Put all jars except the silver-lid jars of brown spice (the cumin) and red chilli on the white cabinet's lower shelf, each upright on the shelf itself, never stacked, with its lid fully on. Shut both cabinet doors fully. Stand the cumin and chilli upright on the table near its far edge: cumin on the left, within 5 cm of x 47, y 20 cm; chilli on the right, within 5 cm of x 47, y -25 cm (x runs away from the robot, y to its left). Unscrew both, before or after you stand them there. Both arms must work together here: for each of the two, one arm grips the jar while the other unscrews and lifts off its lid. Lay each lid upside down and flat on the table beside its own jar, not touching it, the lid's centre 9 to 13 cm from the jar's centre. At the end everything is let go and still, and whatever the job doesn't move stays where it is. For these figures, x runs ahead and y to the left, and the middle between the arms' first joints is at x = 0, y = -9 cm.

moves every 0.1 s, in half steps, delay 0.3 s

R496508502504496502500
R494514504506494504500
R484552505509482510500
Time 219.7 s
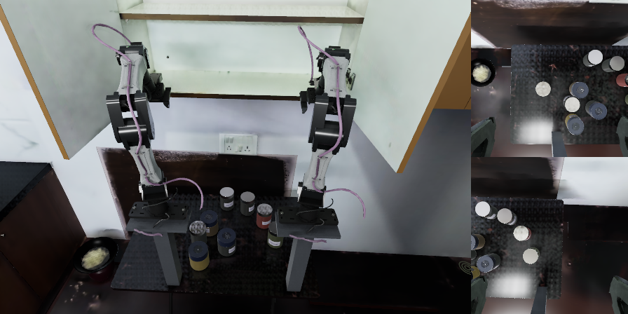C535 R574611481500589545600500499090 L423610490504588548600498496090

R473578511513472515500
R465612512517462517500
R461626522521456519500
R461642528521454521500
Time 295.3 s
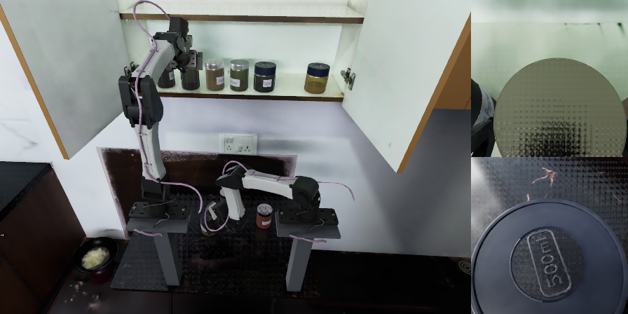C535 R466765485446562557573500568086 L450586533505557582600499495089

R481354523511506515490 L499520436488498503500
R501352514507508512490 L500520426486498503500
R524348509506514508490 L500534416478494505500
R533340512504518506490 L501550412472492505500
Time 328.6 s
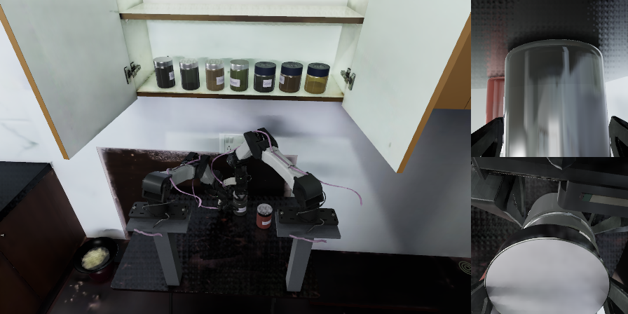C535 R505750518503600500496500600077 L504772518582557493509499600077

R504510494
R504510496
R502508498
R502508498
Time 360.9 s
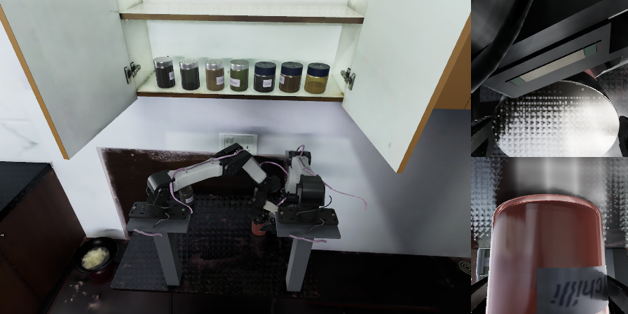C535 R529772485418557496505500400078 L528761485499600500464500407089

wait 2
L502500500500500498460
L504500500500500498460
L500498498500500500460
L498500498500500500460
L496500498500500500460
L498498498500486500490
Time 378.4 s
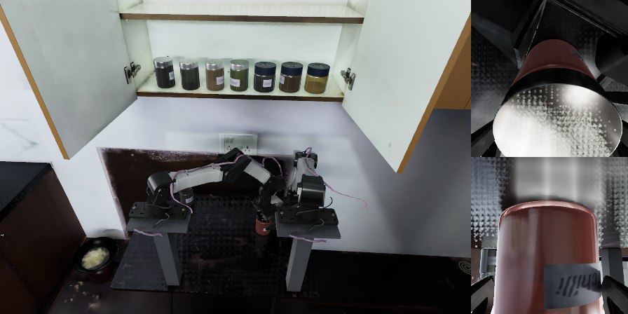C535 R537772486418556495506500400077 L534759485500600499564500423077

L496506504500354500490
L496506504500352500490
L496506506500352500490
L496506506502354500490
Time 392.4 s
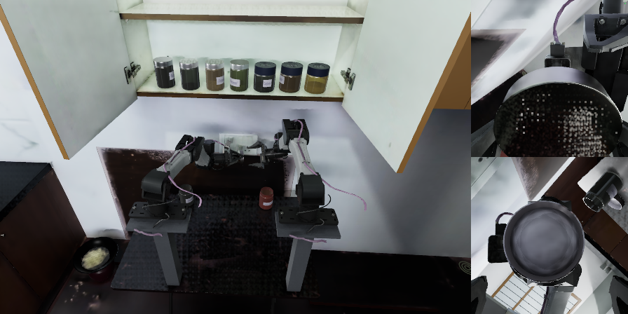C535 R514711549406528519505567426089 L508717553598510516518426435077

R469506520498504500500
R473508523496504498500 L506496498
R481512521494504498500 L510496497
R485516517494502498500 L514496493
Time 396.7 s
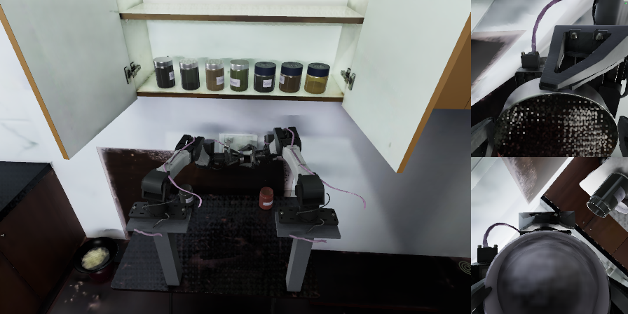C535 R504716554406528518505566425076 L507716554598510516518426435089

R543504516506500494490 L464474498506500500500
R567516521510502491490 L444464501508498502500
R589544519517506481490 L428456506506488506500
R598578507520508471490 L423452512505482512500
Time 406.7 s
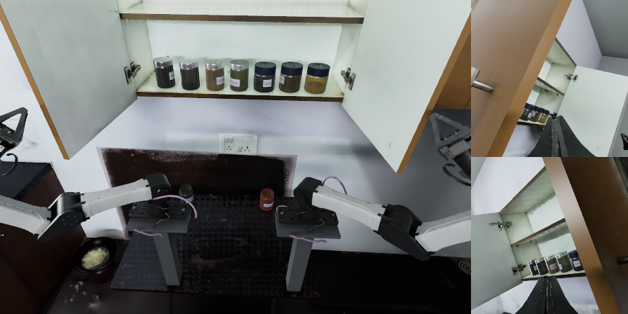C535 R613568391449451571565533569000 L372569402559442556541462417000

R507504478512496501500 L507498490508502504500
R505504482510498501500 L507498490508502504500
R503506484508498500500 L506498492506502504500
R503506484508498500500 L506498492506500504500
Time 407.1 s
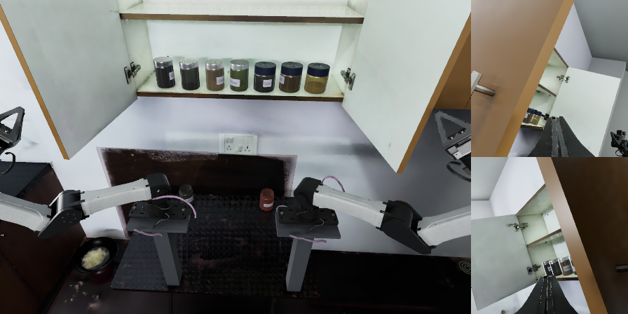C535 R614568390447449567562531572000 L371569401560441554539463416000

R505506486508498500500 L506498494506500504500
R505504490506498500500 L504498496
R502500494 L504498496
hold
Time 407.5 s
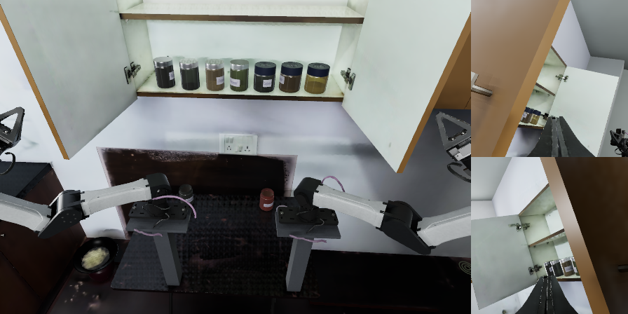C535 R614569389446447565561529574000 L372569401561441552539466415000

hold
hold
hold
hold
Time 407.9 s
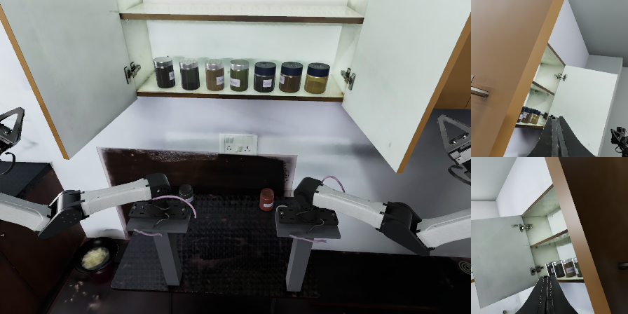C535 R614569388445446564561528575000 L372569400562441551539467414000

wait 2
R498498502
R498498504
R498498504
R508496508502498502500 L488500507500502496500
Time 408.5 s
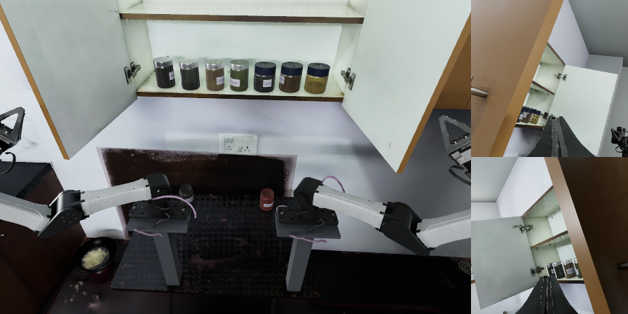C535 R615569388446446564560528575000 L372568400562441551539467414000

R517496513504496502500 L475502511502504494500
R547496528510490507500 L448502531509512488500
R574500544516484509500 L423502552515516485500
R586500575517478511500 L417502588517524485500
R583500600518474507500 L422502612515526485500
R556502625514474501500 L453500630510526493500
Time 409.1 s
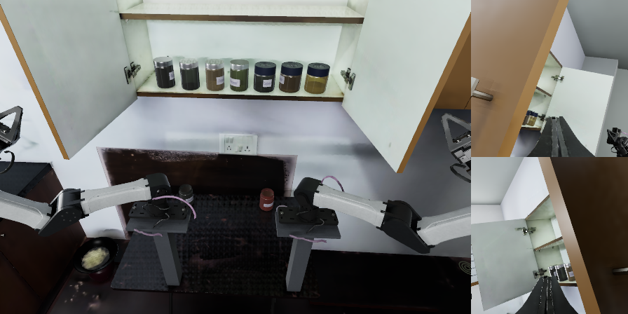C535 R622568392443439555552525581000 L365569406563435543530469410000

R539502634512474499500 L475502637508526498500
R495502630507474486500 L510502625506524506500
R472504619503476482500 L534502612503524514500
R443506593501480474500 L574502584501518526500
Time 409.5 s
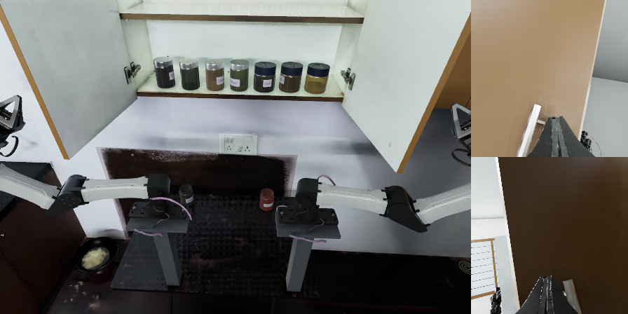C535 R632568409437433539535520591000 L358569424566430527511474404000

R416508576498484466500 L595504561500514534500
R389508550496492458500 L617502532500504542500
R382510534492498456500 L607508518496498540500
R375512522486514453500 L610508508492484542500
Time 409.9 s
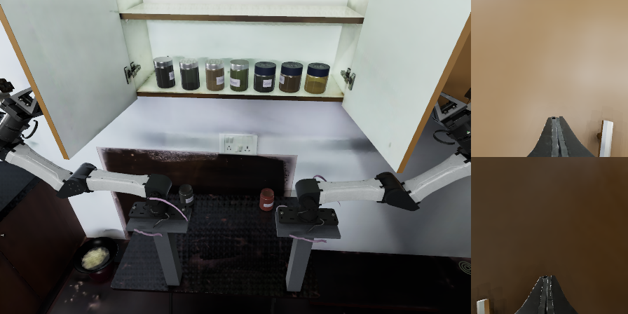C535 R626568428426438526520517596000 L368568441577437514498475403000

R375510518482526453500 L612506504486472541500
R359512519477542449500 L634508503481454549500
R355514525473556449500 L642508505479440551500
R362508533472568455500 L637506517480430545500
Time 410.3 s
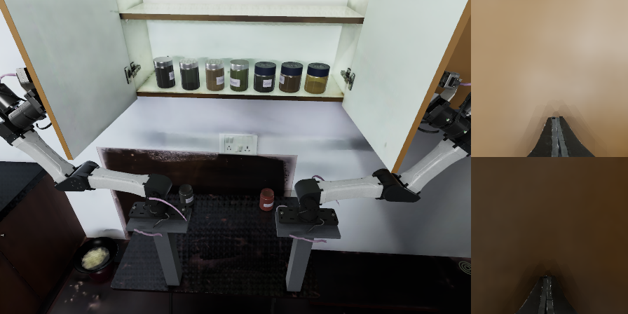C535 R606568430415459533529515594000 L387568441588457521511475404000

R368500541474576463500 L629496527480424537500
R369492553477580471500 L630482543483420525500
R371490563481582479500 L633474553485416519500
R372484584489582489500 L640472573491418510500
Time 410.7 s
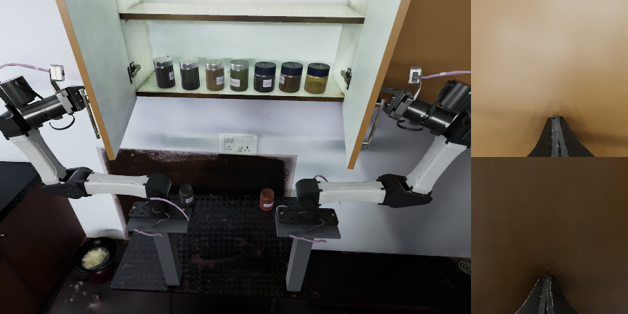C535 R584571433425487565564512576000 L410572441582485555551476417000

R373478598496580500500 L642468587496422502500
R380472614503570510500 L633462603503432490500
R385466624511560517500 L624454613509440482500
R401458631517548523500 L610448620515448477500
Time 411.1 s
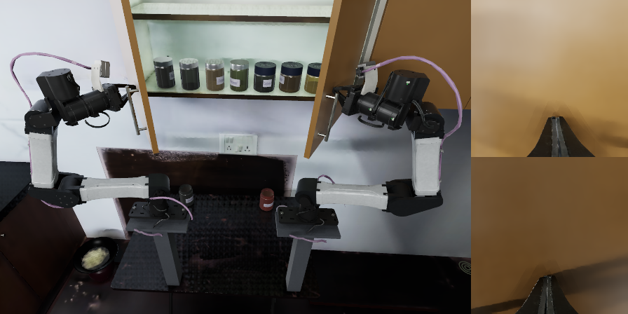C535 R561574445460503591591504540000 L435575451553500585584484448000

R413456636521544525500 L600446627519454475500
R417446638525526523500 L593440633521466475500
R413444636527516521500 L597438631521478479500
R443448641519518515500 L577438636517480485500
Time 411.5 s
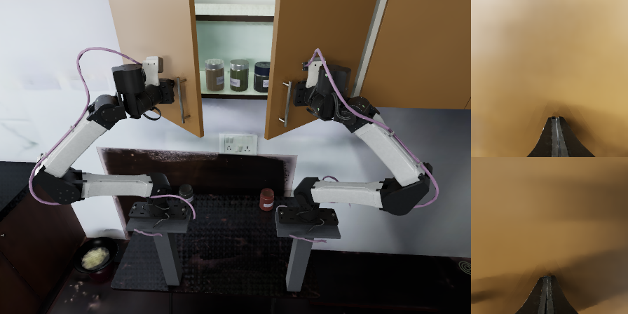C535 R547576465490504599599503510000 L451576469526501597596486475000

R461450640515518511500 L557440637512482491500
R478448619510514507500 L536436620508486492500
R489444602508510504500 L523434603508488494500
R494450574506506504500 L512440577506490494500
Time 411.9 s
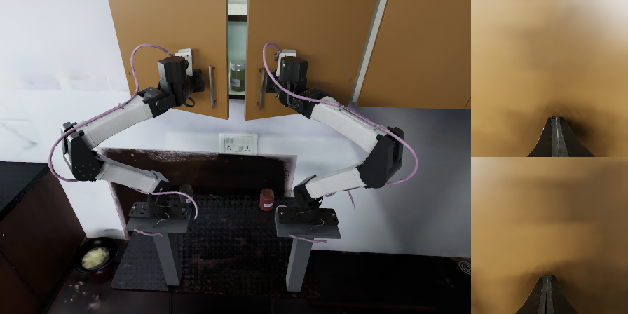C535 R533576494502502600600502498000 L468576496511501599599488489000

R501452556506506504500 L507444562506492496500
R500462540504504502500 L506454546504494496500
R500472534502504500500 L504464538502494498500
R503478522 L503470526
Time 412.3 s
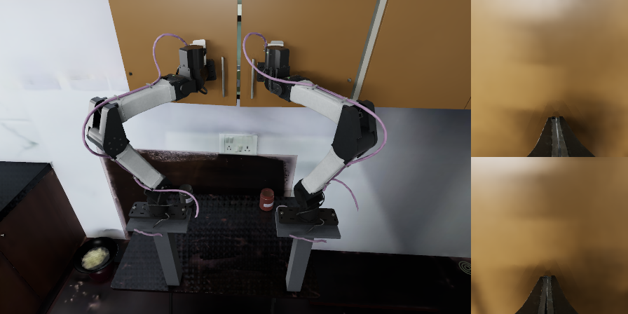C535 R531573508507504600600501493000 L471573510506503600599489495000

R503480520502504500500 L499472520
R503478518 L497476512
R503478518506502504500 L497476512
R502478502508504506500 L496476498
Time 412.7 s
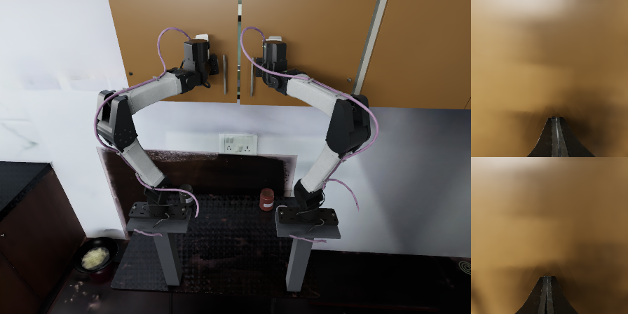C535 R531572509508506599600500492000 L472572513504504600599489496000

R501478488508504506500 L497476482
R498480456508502506540 L495476450504496498540
R500482426508504506540 L490478419502496498540
R507484406506504504540 L483480405502494498540
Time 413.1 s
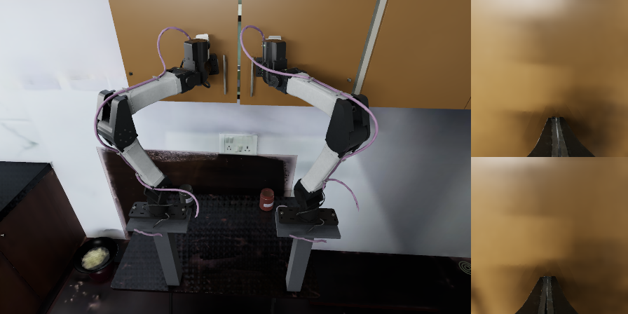C535 R531572509508507599600499492000 L472572513505504600599490496000

R519482403506508504540 L473486410502490498540
R525490437502510504540 L473496447500488500540
R522502469498512500524 L479504479496488502525
R518510493496512500508 L484504499496488502508
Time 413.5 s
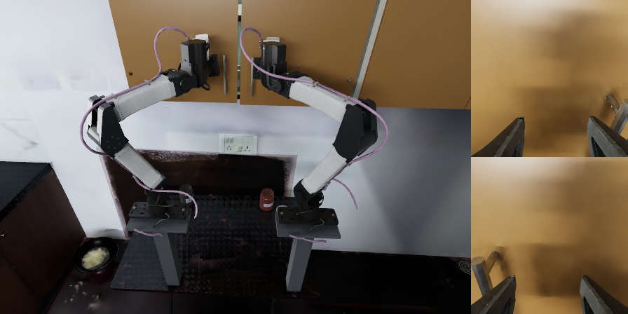C535 R528569496504503600600501496074 L473568497508501600599487492073

R514510497496508500500 L490504503498492502500
R512508499498506500500 L492498502498492500500
R510506499 L494498502498494500500
R508504496 L496498502
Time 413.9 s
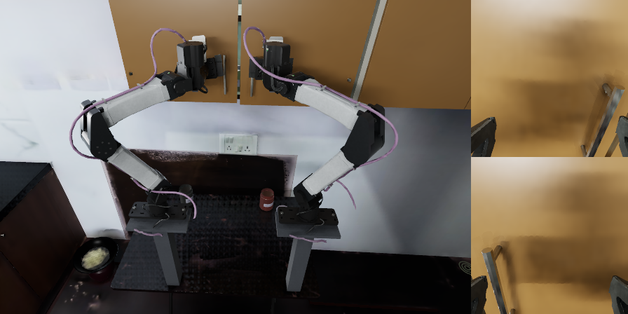C535 R529569494507503600600501493089 L471569496506502600599489494089

R506502496 L496492502
R504500498 L496488500
R504498498 L496484498
R502496498 L498488498
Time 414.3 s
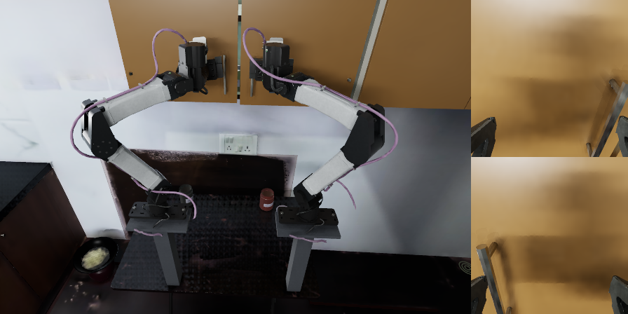C535 R530570494509504600600500491089 L471571496503504600600491497089

R500496496 L500494498
hold
hold
hold
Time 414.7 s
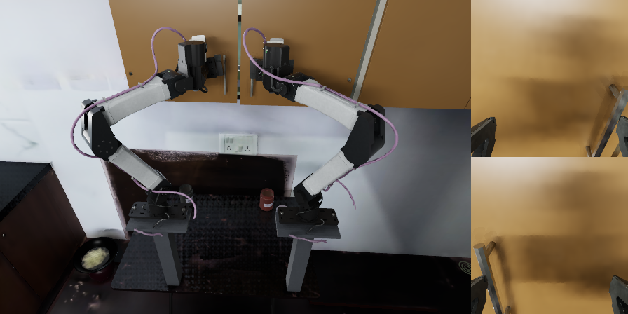C535 R530570494509504600600501491089 L470569496503503600599489497089

hold
hold
hold
hold
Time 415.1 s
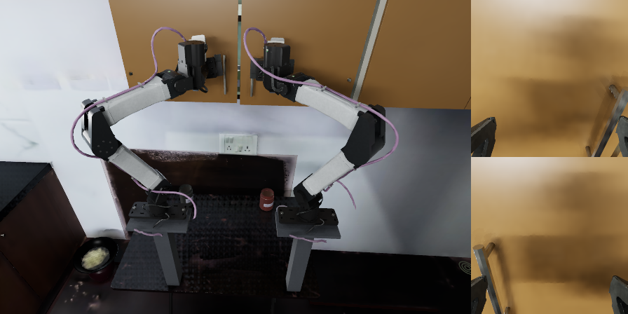C535 R531570493509504600600501491089 L470569496503503600599489497089

hold
hold
hold
hold
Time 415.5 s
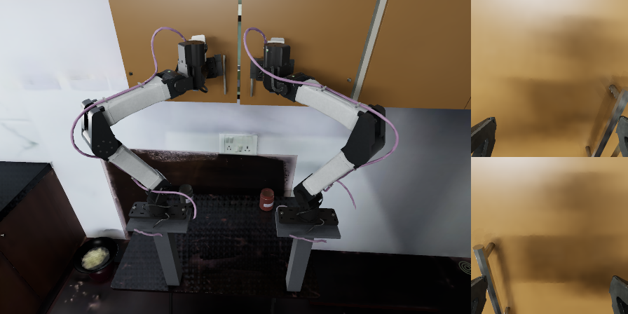C535 R531570493509504600600501491089 L470569496503503600599489497089

hold
hold
hold
hold
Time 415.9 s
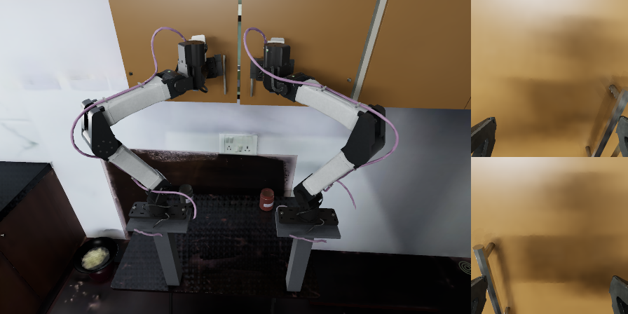C535 R531570493509504600600501491089 L470569496503503600599489497089

done
